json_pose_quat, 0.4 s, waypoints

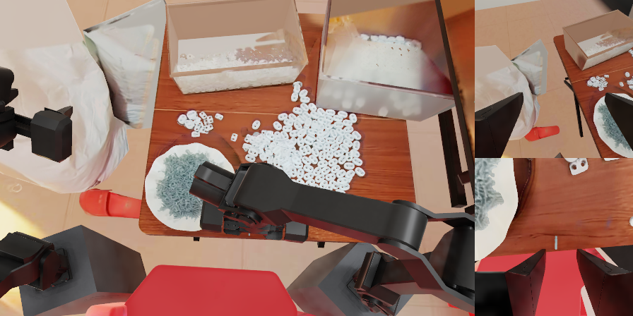R 98 -79 47, 0 -1 -100, -7 -100 1, 32. L 221 253 280, 73 -18 -65, -26 -96 -3, 86. Camera -34 -50 774, 35 1 -94, 5 -100 1
{"right": {"position": [0.098, -0.079, 0.047], "rotation": [0.004, 0.999, -0.035, -0.001], "gripper": 0.032}, "left": {"position": [0.221, 0.253, 0.280], "rotation": [0.043, 0.901, -0.126, 0.413], "gripper": 0.086}}

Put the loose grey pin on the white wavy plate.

{"right": {"position": [0.096, -0.075, 0.009], "rotation": [0.004, 0.999, -0.042, -0.001], "gripper": 0.013}}
